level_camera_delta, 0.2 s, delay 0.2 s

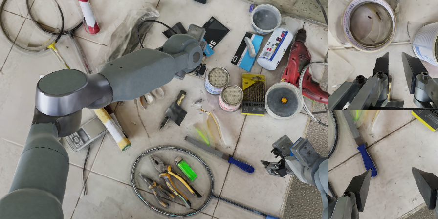R 300 1330 205, -31 90 31, 74 3 67, 56. L 90 1380 475, 16 97 18, 91 -7 -41, 17. Camera 1452, 0 97 25, 100 0 0

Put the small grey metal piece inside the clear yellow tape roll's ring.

R500500500500500500501 L507504471495533509502
